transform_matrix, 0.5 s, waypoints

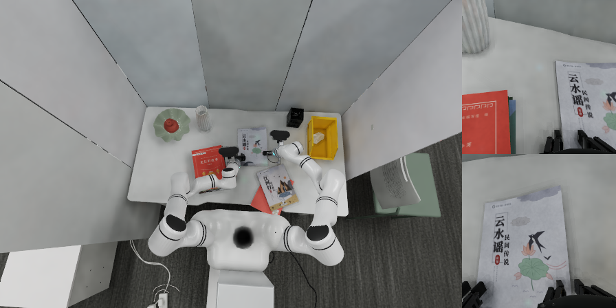R 433 -139 33, 23 20 -95, 6 -98 -19, 19. L 419 24 28, 56 -13 -82, 6 -98 20, 24. Camera 16 49 1310, 30 1 -95, 6 -100 0
right matrix: 0.972 0.060 0.227 0.433 0.013 -0.980 0.201 -0.139 0.234 -0.192 -0.953 0.033; gripper: 0.019
left matrix: 0.824 0.062 0.563 0.419 0.163 -0.978 -0.132 0.024 0.543 0.200 -0.816 0.028; gripper: 0.024

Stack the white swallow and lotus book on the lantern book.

right matrix: 0.928 0.063 0.368 0.485 0.004 -0.987 0.159 -0.136 0.373 -0.146 -0.916 0.049
left matrix: 0.890 0.054 0.452 0.473 0.171 -0.960 -0.221 0.033 0.422 0.274 -0.864 0.038
